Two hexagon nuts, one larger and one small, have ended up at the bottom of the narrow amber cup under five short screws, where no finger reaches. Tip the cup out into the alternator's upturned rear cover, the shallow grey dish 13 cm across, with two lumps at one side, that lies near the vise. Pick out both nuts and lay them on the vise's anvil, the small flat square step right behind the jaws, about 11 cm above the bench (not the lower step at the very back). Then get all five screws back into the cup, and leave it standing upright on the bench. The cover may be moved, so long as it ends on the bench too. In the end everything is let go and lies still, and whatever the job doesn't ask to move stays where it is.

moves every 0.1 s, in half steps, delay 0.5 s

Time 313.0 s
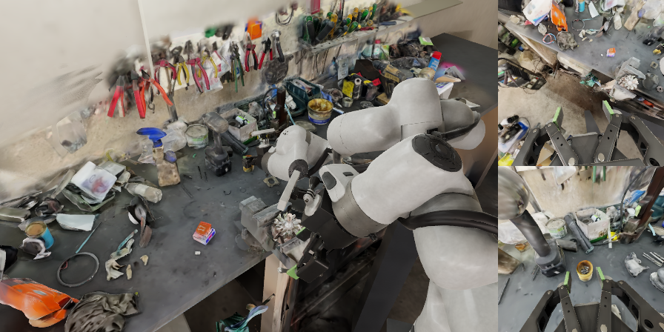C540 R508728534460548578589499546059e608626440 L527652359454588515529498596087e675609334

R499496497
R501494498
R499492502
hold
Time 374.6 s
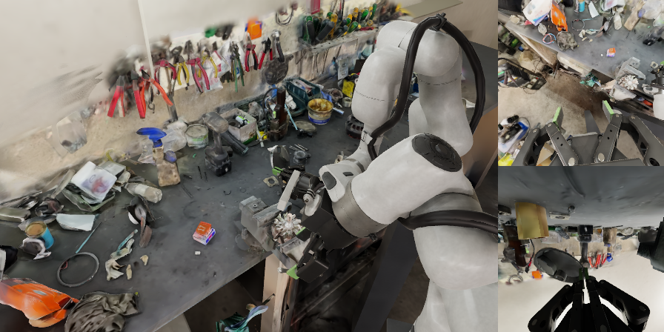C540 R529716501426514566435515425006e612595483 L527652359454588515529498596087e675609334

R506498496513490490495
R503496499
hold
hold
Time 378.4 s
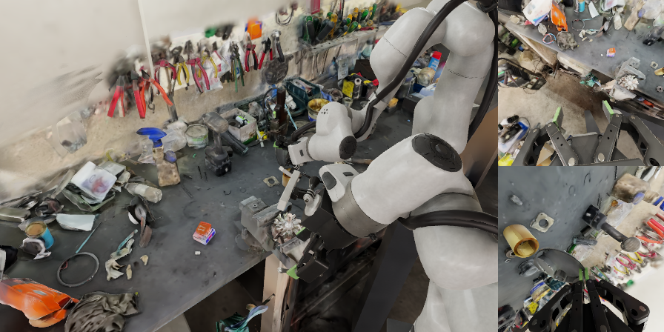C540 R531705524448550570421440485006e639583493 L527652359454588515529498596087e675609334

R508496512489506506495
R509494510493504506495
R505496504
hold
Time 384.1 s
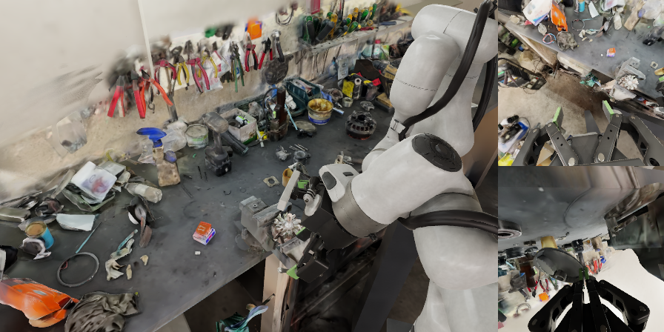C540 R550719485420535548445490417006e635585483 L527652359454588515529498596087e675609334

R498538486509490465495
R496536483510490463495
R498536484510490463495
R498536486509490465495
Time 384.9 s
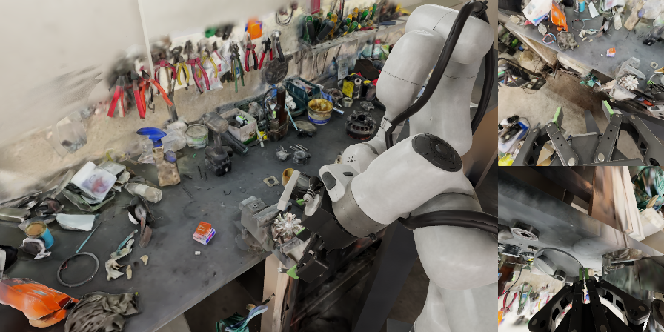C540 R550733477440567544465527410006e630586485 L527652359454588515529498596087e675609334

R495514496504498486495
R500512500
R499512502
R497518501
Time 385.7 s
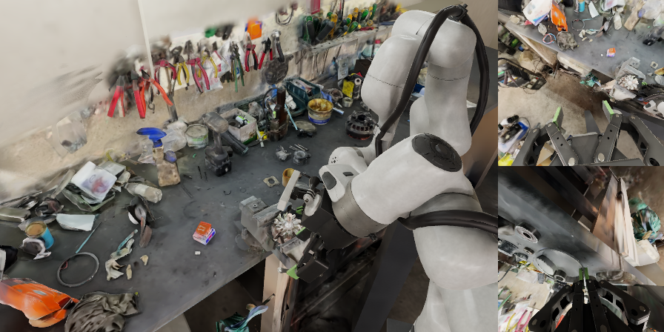C540 R551741474455577545480540411006e622589486 L527652359454588515529498596087e675609334

R496504498
R496500498
hold
hold
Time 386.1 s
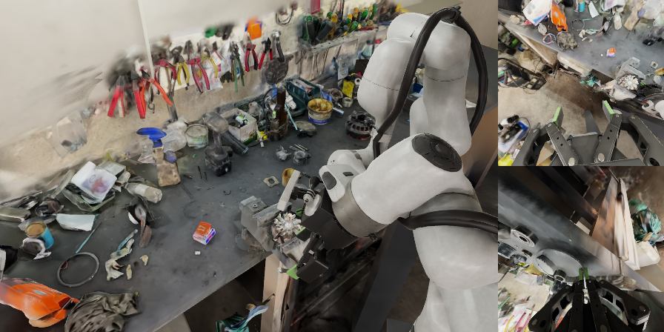C540 R551744474456578545480540411006e619591485 L527652359454588515529498596087e675609334

hold
hold
hold
R497502501499500502515
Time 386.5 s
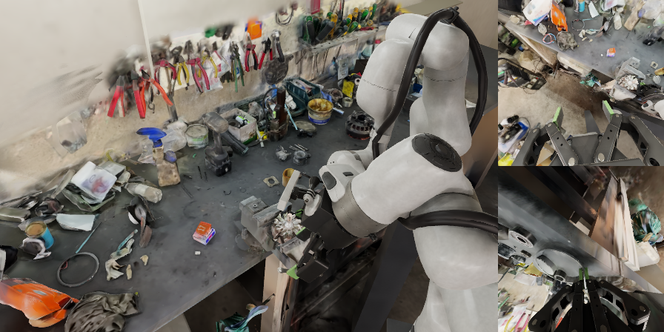C540 R551744474456578545480540411006e618591485 L527652359454588515529498596087e675609334

R500500500499500502515
R500500500500500500514
R502500501500500500505
R507492494
R511484490
R522454494495506498500
R529430504489512495500
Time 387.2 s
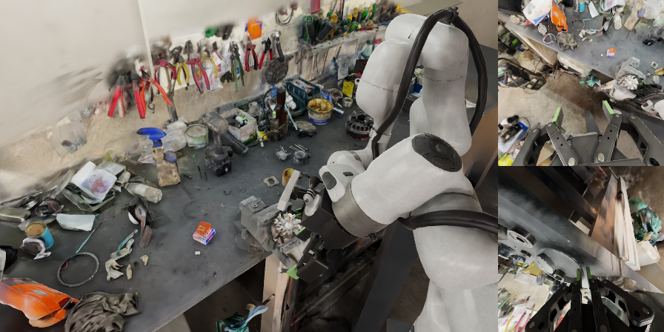C540 R550744474455577545480540411018e618591485 L527652359454588515529498596087e675609334

R517428531483518495500
R505448553479524493500
R485472563482520492500
R474476559485512494500
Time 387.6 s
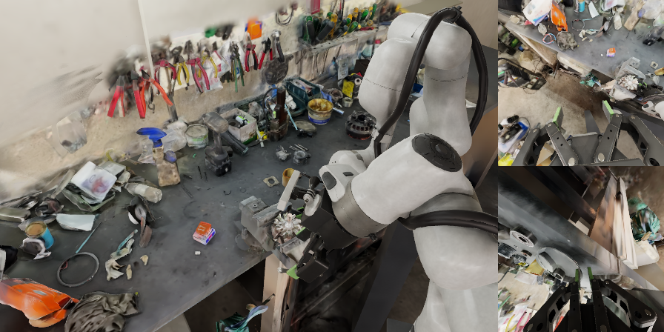C540 R552742473455577545479539411021e622590485 L527652359454588515529498596087e675609334

R473476556489510495500
R481484538491508496500
R477484538492508499500
R474484543490512498500
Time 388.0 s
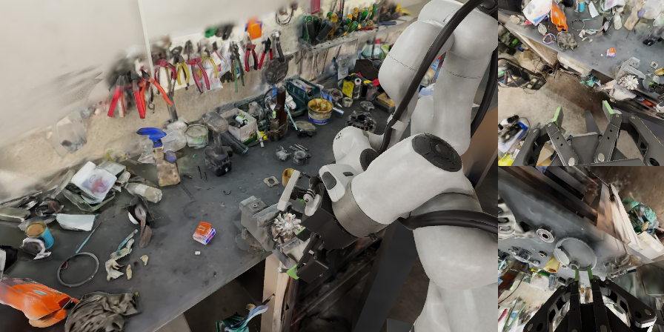C540 R554730481464584541467529410021e638584488 L527652359454588515529498596087e675609334

R464478561486512496500
R467482560486512496500
R471486557486512496500
R468488558487512494500
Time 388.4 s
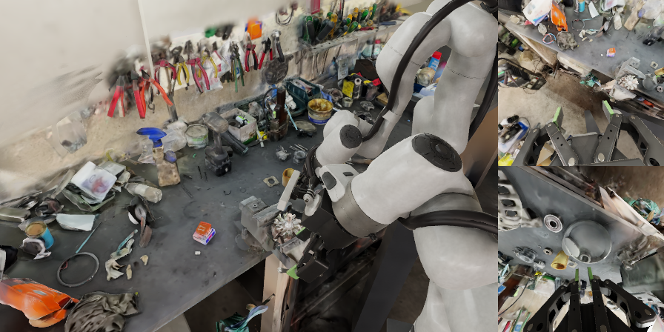C540 R548726491470588537461524411021e641583492 L527652359454588515529498596087e675609334

R478492534491508496500
R483496534491508496500
R480494546488512497500
R468488569486514496500
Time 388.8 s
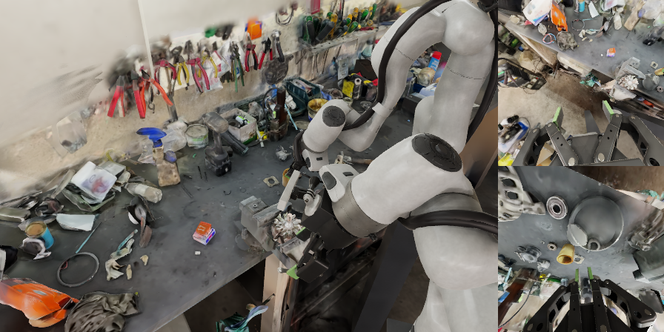C540 R542722503475592532452517414021e640583494 L527652359454588515529498596087e675609334

R477494542491508496500
R482498536491508496500
R478496549488512497500
R473494567486512496500
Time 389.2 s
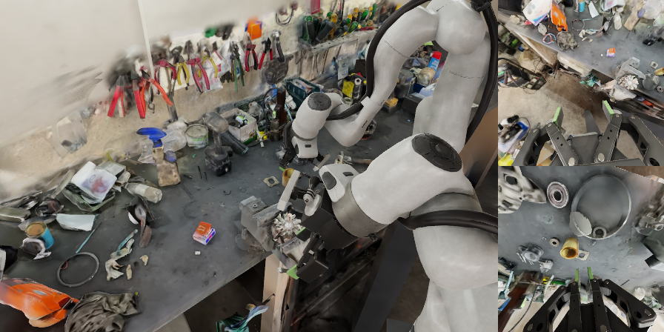C540 R538721510479594527447513416021e638583496 L527652359454588515529498596087e675609334

R479498543491508496500
R484496526493508497500
R486496527495508498500
R485496533495506498500
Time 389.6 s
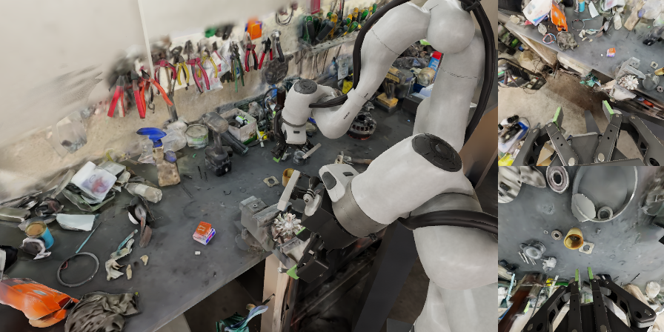C540 R534719521484596521440508420021e635584499 L527652359454588515529498596087e675609334

R489498526494506499500
R492498518494504499500
R493498516
R492500514498502499500
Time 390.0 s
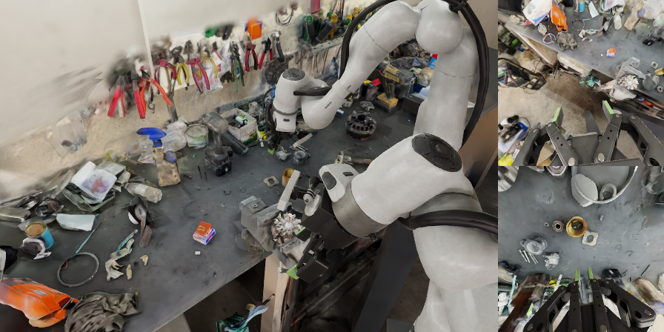C540 R529718532488598515434503425021e630586502 L527652359454588515529498596087e675609334

R493498512496504498500
R495498515
R494496515496502498500
R497500507
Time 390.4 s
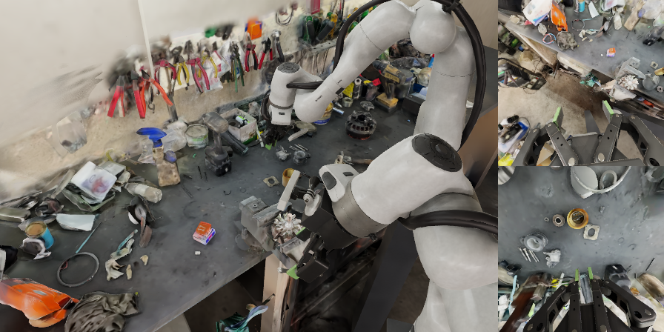C540 R527718537489599512431501428021e627587503 L527652359454588515529498596087e675609334

hold
hold
hold
hold
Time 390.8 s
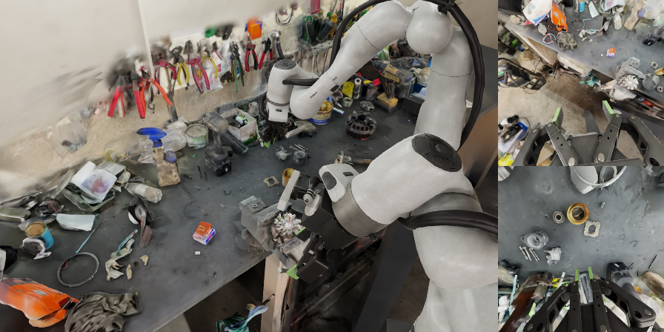C540 R526717540490599510430500429021e626588504 L527652359454588515529498596087e675609334

hold
hold
hold
hold
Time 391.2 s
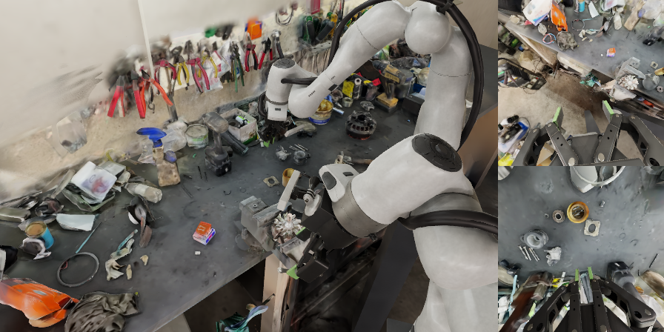C540 R526717541490599510429500429021e625588505 L527652359454588515529498596087e675609334

hold
hold
hold
hold
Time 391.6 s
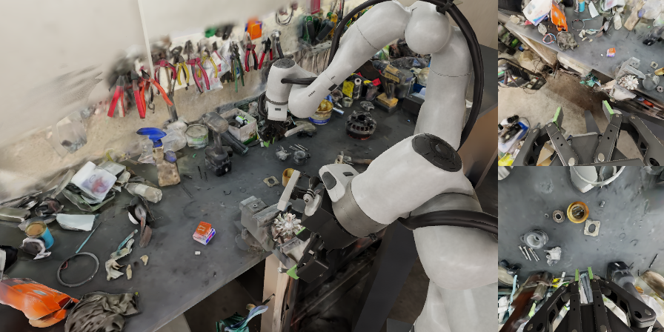C540 R526717541490599509429500429021e625588505 L527652359454588515529498596087e675609334

hold
hold
hold
hold
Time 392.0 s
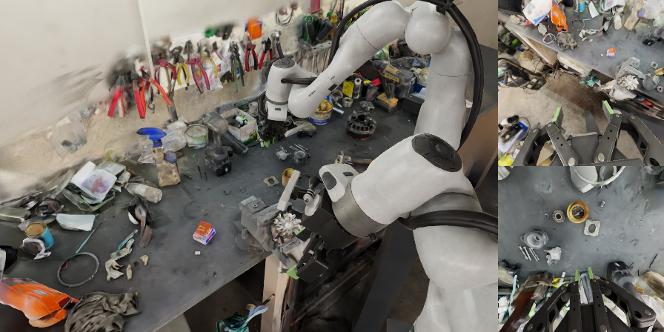C540 R526717541490599509429500429021e625588505 L527652359454588515529498596087e675609334

done
